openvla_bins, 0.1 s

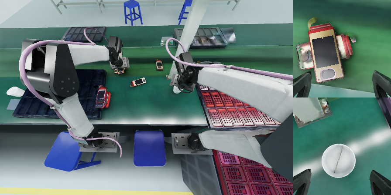R 216 -81 531, 24 1 97, 91 33 -23, 75. L -187 -239 638, -5 -13 99, 99 -14 4, 75. Camera 558, -2 -42 -91

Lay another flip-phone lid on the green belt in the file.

138 126 129 127 128 130 216 126 127 129 129 126 124 216
